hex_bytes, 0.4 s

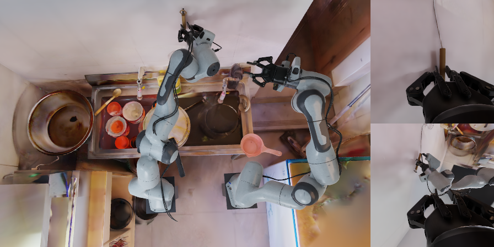R 220 1044 507, -96 4 29, -27 30 -92, 39. L -64 1127 787, -38 32 87, -92 -5 -39, 29. Camera 1794, -5 97 24, 100 6 0

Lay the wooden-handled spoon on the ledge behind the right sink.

8008008008008008008C280B80A6627EF7FF8057C2
